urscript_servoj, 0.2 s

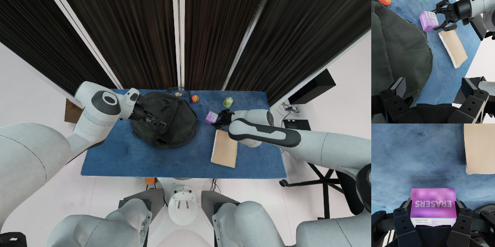R joints 112 -49 -122 -140 -11 175 59, 537 -181 44, 28 56 -78, -90 44 -1, 57. L joints -9 -7 11 -143 -52 118 28, 434 126 223, -3 -71 -70, -59 -55 59, 85. Camera 187 1 848, 36 0 -93, 4 -100 1
servoj([1.9550, -0.8618, -2.1311, -2.4422, -0.1965, 3.0535, 1.0294]) # right
rq_move(84) # right
servoj([-0.1484, -0.1173, 0.2001, -2.4902, -0.9041, 2.0622, 0.4921]) # left
rq_move(1) # left

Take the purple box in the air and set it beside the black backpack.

servoj([1.9669, -0.9427, -2.1503, -2.4140, -0.1976, 3.0779, 1.0085]) # right
rq_move(116) # right
servoj([-0.1334, -0.1390, 0.2111, -2.6318, -1.0442, 2.1549, 0.3980]) # left
rq_move(16) # left
